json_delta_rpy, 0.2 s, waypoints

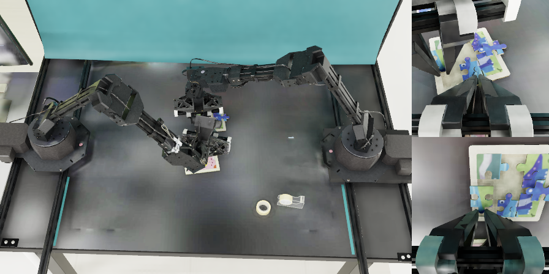R 112 24 27, 0 0 -100, 12 -99 0, 6. L 86 -17 16, 89 -19 -42, -19 -98 3, 0. Camera -773 -23 1254, 56 1 -83, 3 -100 0

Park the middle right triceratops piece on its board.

{"right": {"position": {"x": -1.1, "y": -4.6, "z": -9.4}, "rotation": {"roll": -1.5, "pitch": 0.4, "yaw": 0.0}, "grip": 0.00}, "left": {"position": {"x": -2.2, "y": 7.3, "z": -11.7}, "rotation": {"roll": 1.8, "pitch": 1.0, "yaw": 0.4}}}
